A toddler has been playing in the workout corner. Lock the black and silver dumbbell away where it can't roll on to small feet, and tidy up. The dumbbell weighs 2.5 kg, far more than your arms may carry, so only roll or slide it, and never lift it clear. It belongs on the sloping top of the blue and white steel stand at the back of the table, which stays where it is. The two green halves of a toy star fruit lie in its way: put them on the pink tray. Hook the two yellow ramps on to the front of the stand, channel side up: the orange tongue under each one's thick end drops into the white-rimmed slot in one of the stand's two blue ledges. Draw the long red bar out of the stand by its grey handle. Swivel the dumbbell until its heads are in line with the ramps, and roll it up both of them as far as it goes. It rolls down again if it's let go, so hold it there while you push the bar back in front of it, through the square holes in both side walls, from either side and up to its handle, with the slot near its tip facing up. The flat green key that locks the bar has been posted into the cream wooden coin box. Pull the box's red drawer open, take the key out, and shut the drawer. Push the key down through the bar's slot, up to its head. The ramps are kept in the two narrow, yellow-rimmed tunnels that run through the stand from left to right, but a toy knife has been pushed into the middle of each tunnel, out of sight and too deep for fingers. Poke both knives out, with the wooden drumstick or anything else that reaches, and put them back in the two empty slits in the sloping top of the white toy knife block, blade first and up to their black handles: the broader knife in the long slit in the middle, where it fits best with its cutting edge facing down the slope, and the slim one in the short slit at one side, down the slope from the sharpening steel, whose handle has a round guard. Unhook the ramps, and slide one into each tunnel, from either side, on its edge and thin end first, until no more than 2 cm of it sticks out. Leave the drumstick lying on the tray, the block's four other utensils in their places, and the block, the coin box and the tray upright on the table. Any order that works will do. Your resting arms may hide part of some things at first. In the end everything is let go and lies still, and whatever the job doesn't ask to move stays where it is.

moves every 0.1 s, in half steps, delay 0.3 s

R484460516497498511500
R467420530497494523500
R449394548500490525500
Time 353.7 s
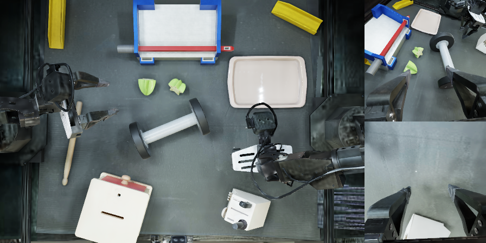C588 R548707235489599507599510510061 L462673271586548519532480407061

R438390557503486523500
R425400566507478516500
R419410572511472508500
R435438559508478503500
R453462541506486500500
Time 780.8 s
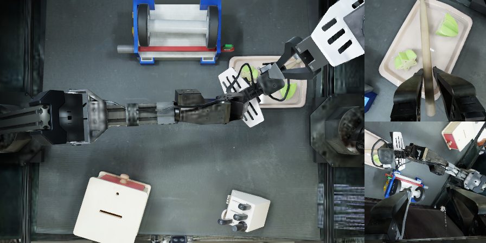C588 R540611276462588472428453449056 L551704280551580533552501415015

L520456509501498487490
L520452506501500487490
L518452507503500486490
L518452504503500489490
L518452504503500489490
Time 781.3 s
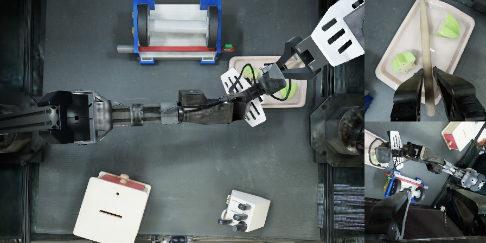C588 R540611276462588472428453449056 L552705281550580533553501415015

L516456504501500490490
L508466503501502493490
L508472500501502493490
L506476503
L500484503
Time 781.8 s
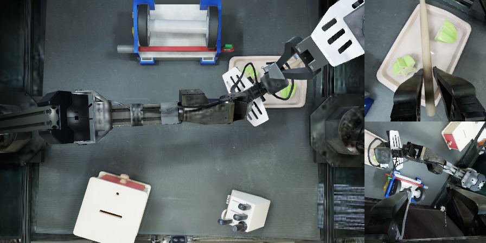C588 R540611276462588472428453449056 L554703281553578534553500415015

L499492501
L497500503
L496506501
L497506503
L499504501
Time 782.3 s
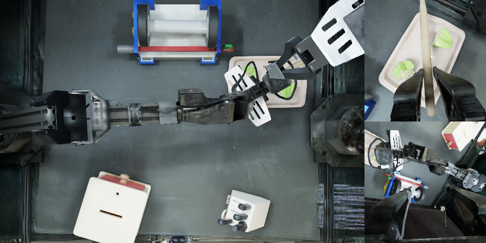C588 R540611276462588472428453449056 L555699281555576534553499415015

hold
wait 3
L499520501
L499534499
L499538499
L496540499
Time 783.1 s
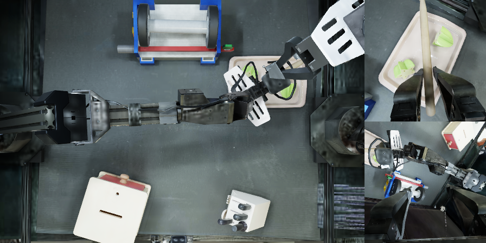C588 R540611276462588472428453449056 L555700281555576534553499415015

L496544499
L496544499
L494544500
L494548497
L493552499
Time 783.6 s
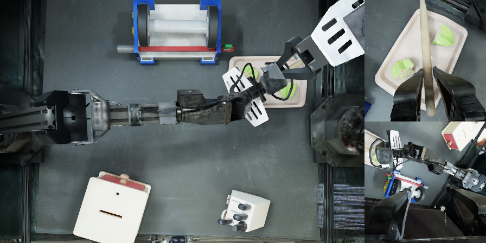C588 R540611276462588472428453449056 L555703281557575534553498415015

L494550497
L494550497
L493544499
L494538500
L494536500
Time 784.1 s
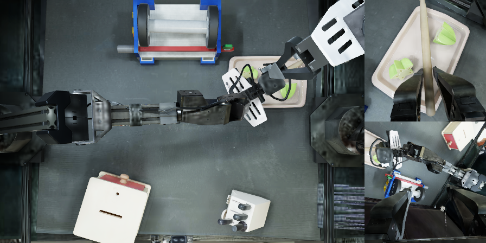C588 R540611276462588472428453449056 L555706281557575534553498415015

L494534500
L494534497
L494532497
L496524499
L496514501
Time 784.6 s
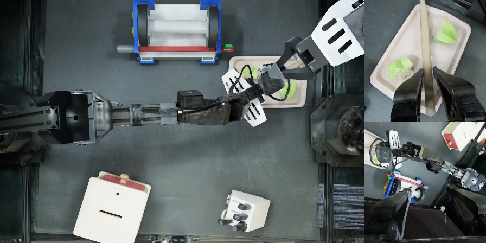C588 R540611276462588472428453449056 L555707281556575534553498415015

L497508500
L497506500
L497506497
L497506500
hold
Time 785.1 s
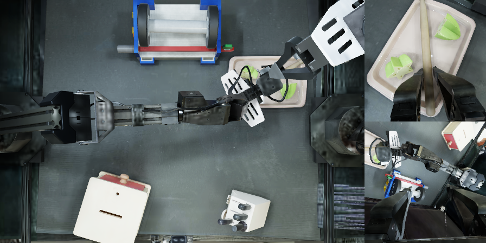C588 R540611276462588472428453449056 L555710281556576534553499415015

L499504501
L497504500
hold
L497504500
hold
L500504497
hold
L499504499500498500514
L500502500500498500512
L499502499500500500510
L501494499
L503492500
L504490499
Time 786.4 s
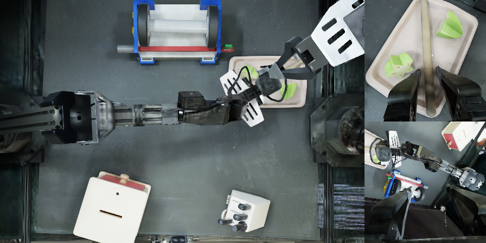C588 R540611276462588472428453449056 L554711281554577534553500415026

L504490501
L503492500
L503492500
L501490501
L501492499
L501490499
L501492501
L501492501
L500494500
L501494501
L501496501
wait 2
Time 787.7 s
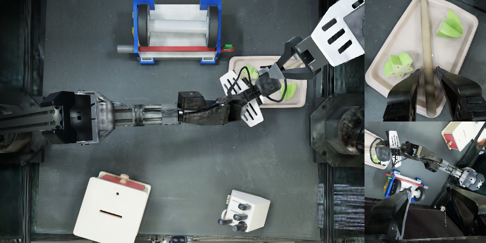C588 R540611276462588472428453449056 L554711281555576534553499415026

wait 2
L496470496
L493440496
L479416490500500500523
L469414483501502501523
L445420470501502501513
L425432462
L415438460
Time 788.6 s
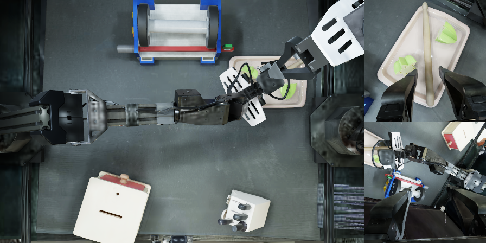C588 R540611276462588472428453449056 L552698281555576535554498416048

L412442457
L410448460
L410448463
L441474474
L470500487
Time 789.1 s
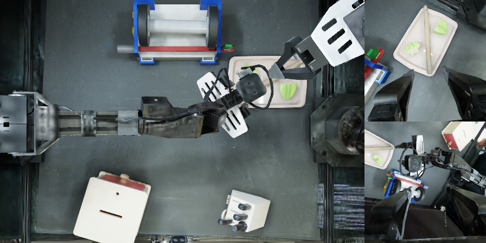C588 R540611276462588472428453449056 L534681273556575534554498416049

L492520497
L494522500
L497522500
L497522500
L499520499
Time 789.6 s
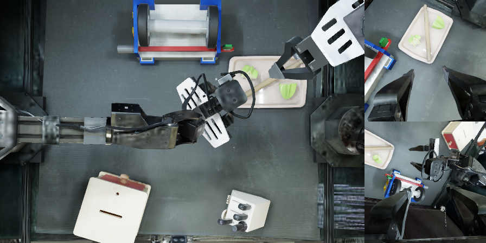C588 R540611276462588472428453449056 L527675270557575534553498415049

L499518499
L500516500
L501514499
L500510497
L500506497
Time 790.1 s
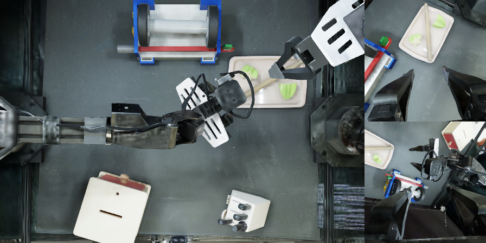C588 R540611276462588472428453449056 L527676270556575534553499415049

hold
hold
hold
hold
hold
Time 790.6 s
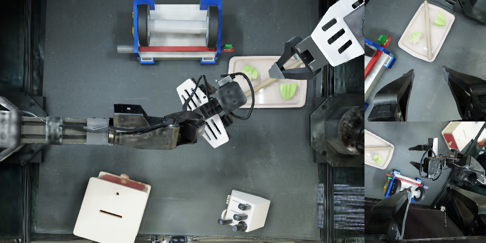C588 R540611276462588472428453449056 L527677269555576534553499415049

hold
hold
hold
hold
hold
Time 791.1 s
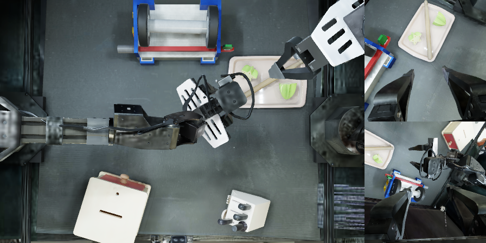C588 R540611276462588472428453449056 L527677269555576534553500415049

hold
hold
hold
hold
hold
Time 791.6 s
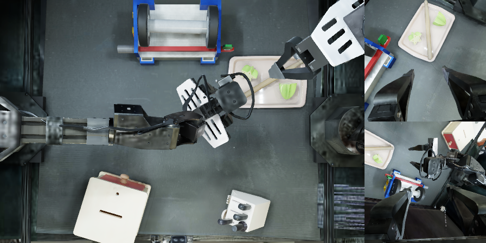C588 R540611276462588472428453449056 L527677269555576534553500415049

done
